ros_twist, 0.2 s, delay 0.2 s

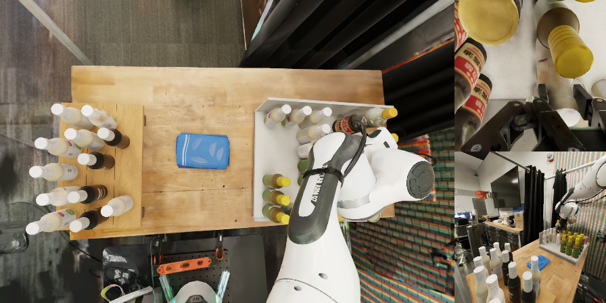R 524 -390 191, 25 -1 -97, 5 100 0, 29. Camera 452 7 912, 8 -14 -99, -2 -99 14

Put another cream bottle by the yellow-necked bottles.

twist: {linear: {x: 0.000, y: 0.001, z: -0.018}, angular: {x: 0.00, y: 0.00, z: 0.00}}
gripper: {position: 0.000}
